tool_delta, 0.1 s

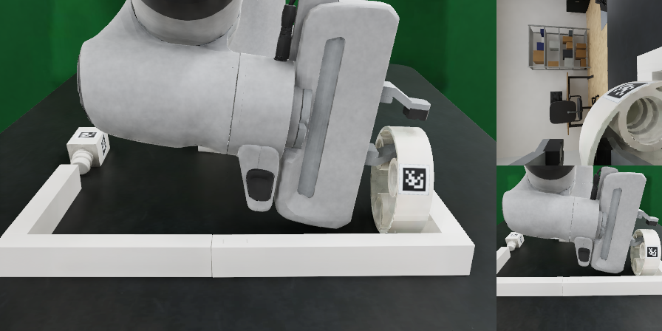R 142 159 456, 99 14 0, -14 99 0, 21. Camera 261, 0 39 92, 100 0 0

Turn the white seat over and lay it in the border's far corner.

R500501500499500500500
